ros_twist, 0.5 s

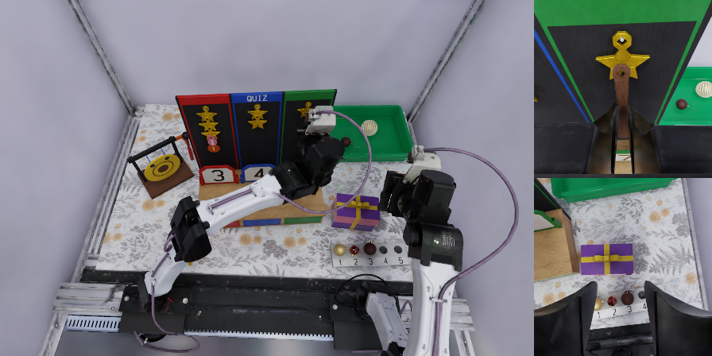R 227 -331 303, 81 -9 -57, -11 -99 0, 54. L 408 -112 328, 99 9 -7, 9 -100 -2, 10. Camera -148 -20 999, 51 1 -86, 4 -100 1

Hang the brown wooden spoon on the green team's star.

right_twist: {linear: {x: 0.000, y: 0.000, z: 0.000}, angular: {x: 0.00, y: 0.00, z: 0.00}}
right_gripper: {position: 0.055}
left_twist: {linear: {x: 0.007, y: 0.002, z: -0.003}, angular: {x: 0.00, y: 0.00, z: 0.00}}
left_gripper: {position: 0.000}
